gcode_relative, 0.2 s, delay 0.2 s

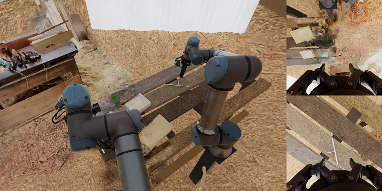R 562 -448 159, 12 2 -99, -60 80 -5, 88. L 371 362 406, 44 0 -90, 3 100 1, 88. Camera -153 377 1056, 56 -36 -74, -54 -84 0

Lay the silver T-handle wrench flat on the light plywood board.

T1 G91 G1 X1.2 Y1.9 Z-9.0 A-0.1 B0.5 C1.0 S87.6
